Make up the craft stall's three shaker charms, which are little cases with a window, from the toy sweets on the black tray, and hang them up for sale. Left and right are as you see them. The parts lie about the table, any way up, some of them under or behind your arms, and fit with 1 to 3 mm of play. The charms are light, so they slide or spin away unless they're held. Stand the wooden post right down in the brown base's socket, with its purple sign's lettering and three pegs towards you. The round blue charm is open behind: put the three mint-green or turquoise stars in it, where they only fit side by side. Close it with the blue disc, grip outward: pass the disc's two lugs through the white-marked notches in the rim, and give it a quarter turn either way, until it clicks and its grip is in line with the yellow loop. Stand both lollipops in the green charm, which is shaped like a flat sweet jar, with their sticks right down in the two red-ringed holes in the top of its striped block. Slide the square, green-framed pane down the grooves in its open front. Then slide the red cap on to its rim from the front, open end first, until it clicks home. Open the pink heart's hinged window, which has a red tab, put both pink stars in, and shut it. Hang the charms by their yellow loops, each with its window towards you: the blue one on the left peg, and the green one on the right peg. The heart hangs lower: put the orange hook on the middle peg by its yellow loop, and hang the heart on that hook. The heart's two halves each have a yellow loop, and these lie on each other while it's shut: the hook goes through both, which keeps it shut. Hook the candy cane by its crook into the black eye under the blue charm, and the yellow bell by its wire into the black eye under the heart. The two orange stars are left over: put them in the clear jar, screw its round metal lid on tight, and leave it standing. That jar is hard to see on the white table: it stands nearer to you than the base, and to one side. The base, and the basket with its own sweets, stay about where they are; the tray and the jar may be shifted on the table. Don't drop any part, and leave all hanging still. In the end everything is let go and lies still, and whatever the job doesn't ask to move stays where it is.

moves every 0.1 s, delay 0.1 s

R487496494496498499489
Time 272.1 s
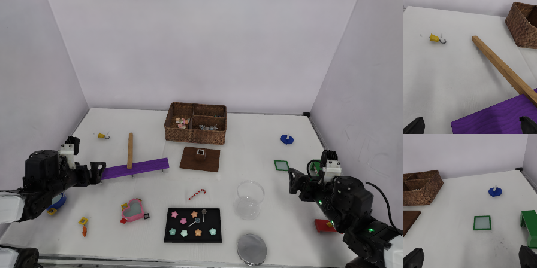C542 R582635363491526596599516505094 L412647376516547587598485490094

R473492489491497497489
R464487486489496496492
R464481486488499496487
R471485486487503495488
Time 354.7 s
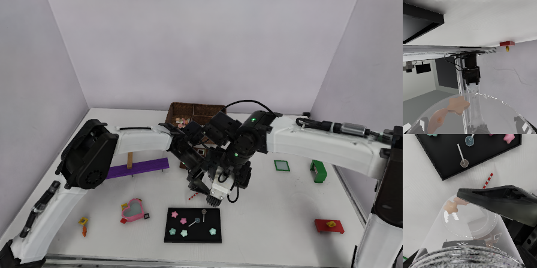C542 R518636356482595527409474531085 L521646354575533442564489576084

L500498500500500500486
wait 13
R501500500501500499514
R501500500501500499509
R501500500501500499508
R498500497
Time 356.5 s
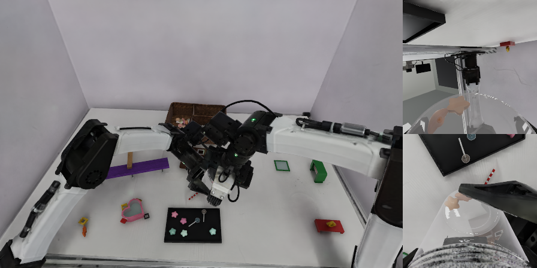C542 R519636357484594530408475531093 L520646354575533442564489576084

R497501496497499502500
R497500496497499502500
R497500496497499502500
R497500496498499502500
R497500496
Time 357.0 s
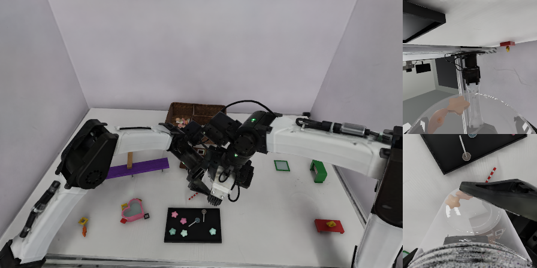C542 R519636357484594530408475531093 L520646354574533442564489576084

R498500497
hold
hold
hold
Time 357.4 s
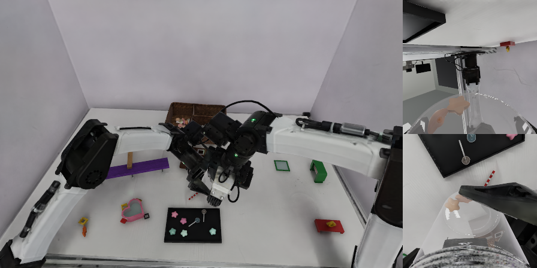C542 R518636356483594528408474531093 L520646354574533442564489576084

hold
R501494499
R502489498
R503484497
R503480496
R504476495
R504473495500500501500
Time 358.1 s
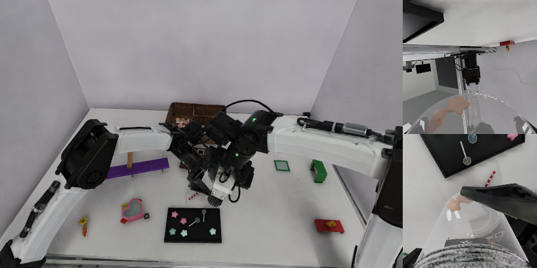C542 R519635356483595528408475531093 L521646354575533442564489576084

R504472494
R504473494
R502479495
R501484496
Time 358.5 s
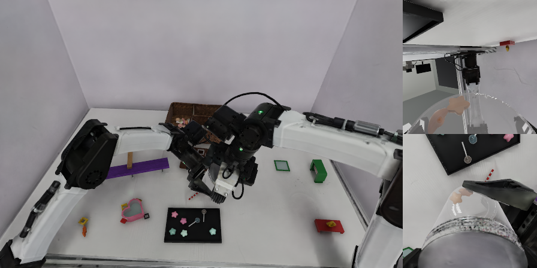C542 R520629354483595527408475531093 L521646354575533442564489576084

R500488498
R500490498
R499490498
R499490498
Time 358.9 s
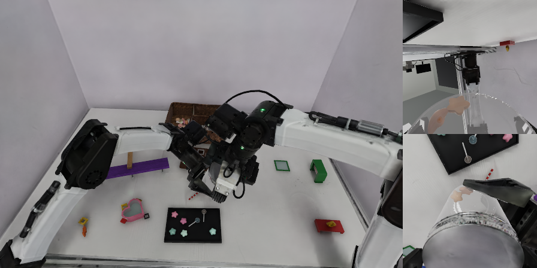C542 R520629354483595527408475531093 L521646354575533442564489576084

R499491499
R499494500
R499496501
R498498502
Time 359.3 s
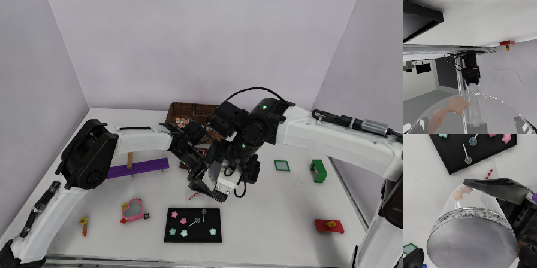C542 R521627353483595527408475531093 L521646354575533442564489576084

R498499502
R498500502
hold
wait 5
R499501501500500500480
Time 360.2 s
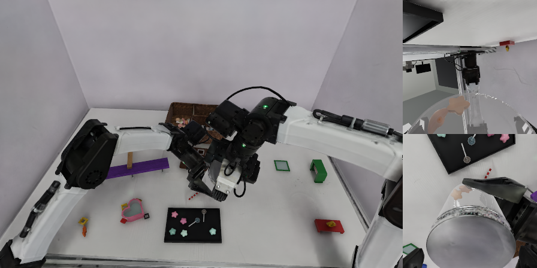C542 R520626354483595527409474531093 L521646354575533442564489576084

R499501500500500500480
R500501500499500500487
R501501499499500500488
R501501499499500500488
R501501500500500499488
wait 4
R501504501
R501506503499501500490
R501507503
R501510504
R499513504
R499513504
R499513504
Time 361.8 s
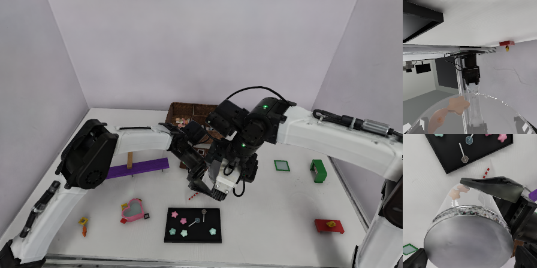C542 R520626354482594528409473531086 L521646354575533442564489576084

R499513503
R500513503
R500513503
R500512503
R500511503
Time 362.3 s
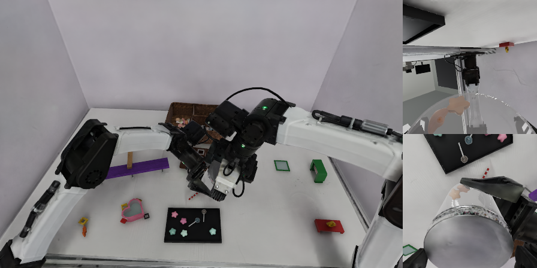C542 R519627354481594528409473531086 L520646354575534443564489576084

R501509502 L501497500
R501507500 L502496498
R502507499 L502496497
R502506499 L503495496
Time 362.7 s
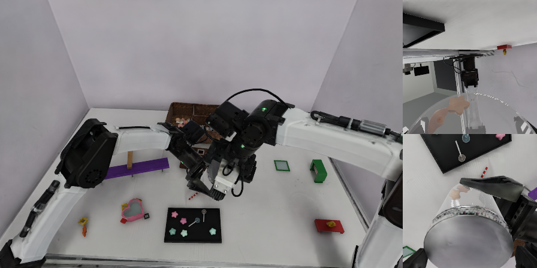C542 R519628355480594529409471531086 L520647356575535444563489577084

R502506499 L503495496
R502506499 L502495497
R502506499 L503495497
R502506499 L502495497
R502505499 L502495497
R502505498 L502495497
R502505498 L502495497
R502505499 L502496497
R502505498 L502496497
R502505499 L502496498
R502505499 L502496498
R502505498497510501490 L502496498
R502505498494521504490 L502496498
R502505498492531507490 L502496498
R501505499491537510490 L502496498
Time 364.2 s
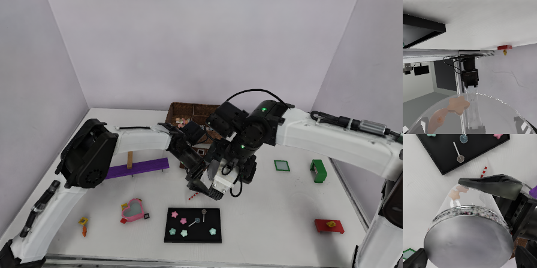C542 R519628355481594528414470542086 L520647355575534443563490577084

R501505500491540511490 L501495499
R500504500491542511490 L501495500
R500504501494532508490 L501495501
R499504501496522505490 L500495501
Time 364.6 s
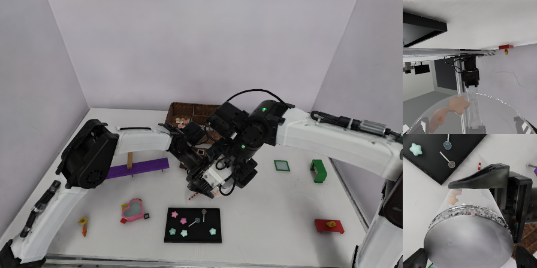C542 R520628354481594527433467567086 L520647355575534443563490577084

R499504502498513503490 L500495501
R498504502499508502490 L500496501
R499504502499506501490 L500496501
R499504502500504500490 L500496501
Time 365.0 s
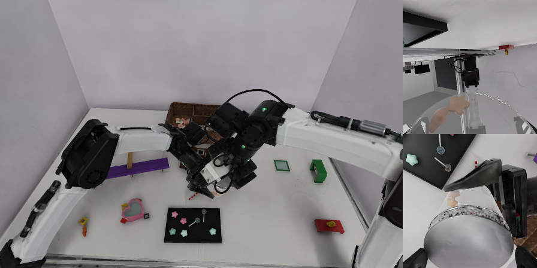C542 R520628354481594527442467575086 L520647355575534443563490577084

R498503502500504500490 L500496501
R499504502500503500490 L500496501
R499504502500503500490 L500496501
R499504502500503500490 L500496501
R498504502500503500490 L500496501
R498503502500503500490 L500496501
R499503502500503500490 L500496501
R498503502498513503490 L500496501
R499504502496523506490 L500496501
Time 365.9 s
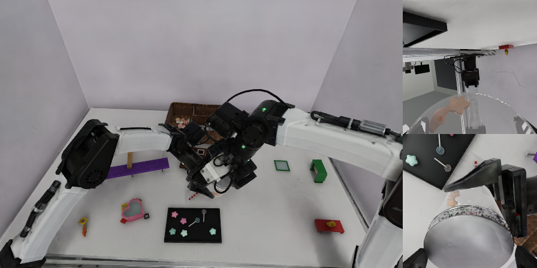C542 R520628354481594527444467576086 L520647355575534443563490577084

R498504502494532509490 L500496501
R498504502493537510490 L500497501
R498503503493539511490 L500497501
R498503503493541512490 L500497501
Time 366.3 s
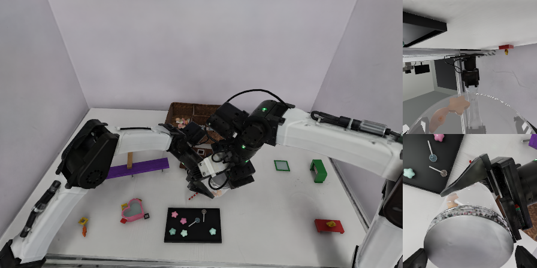C542 R520628354481595526467469589086 L520647355575534443563490577084

R498503503495533509490 L500497501
R498503503496524507490 L500497501
R497503503498516504490 L500497501
R497503503499512503490 L500497501
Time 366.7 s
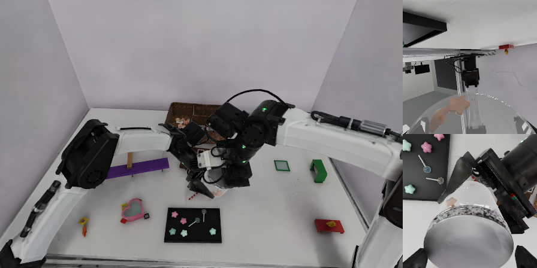C542 R520628354481595526488472595086 L520647355575534443563490577084

R498503503499510502490 L500497501
R497503503500508502490 L500497501
R497503503500507502490 L500497501
R497503503500506501490 L500497500
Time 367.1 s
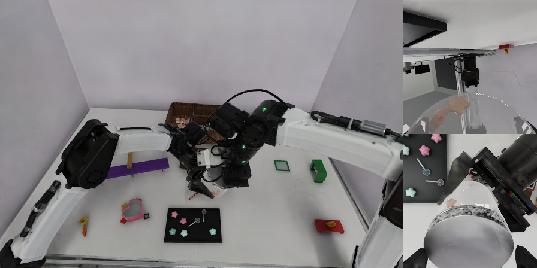C542 R520628354481595526491472596086 L520647355575534443563490577084

R497503503500505501490 L500497500
R497503504500505501490 L500497501
R497503504500505501490 L500497501
R497503503500505501490 L500497500
R497503504500505501490 L500497500
R497503504499511503490 L500497500
R498503504498516504490 L500498500
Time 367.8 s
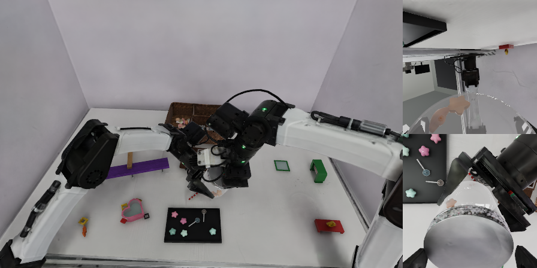C542 R520628354481595526492472596086 L520647355575534443563490577084

R498503504497521506490 L500498500
R498503504497524507490 L500498500
R497503504497521506490 L500498500
R498503504498517504490 L500498500
